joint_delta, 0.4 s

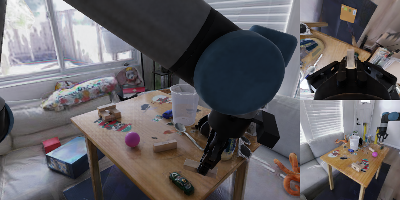R joints -228 -67 101 -109 -84 21, 467 -287 74, -10 26 -96, -94 -34 1, 23. Camera 126 -455 388, 65 66 -39, 71 -71 -2

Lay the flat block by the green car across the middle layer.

R502494498500494488477
